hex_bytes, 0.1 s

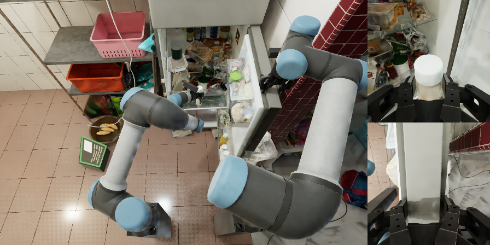R 347 640 526, 1 100 -3, 100 -1 -3, 50. L 77 1012 844, 54 53 66, 79 -3 -62, 39. Camera 1073, -2 86 52, 100 2 0

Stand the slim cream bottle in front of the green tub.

800800800800800800A098BB6ED83A8C4808790C81
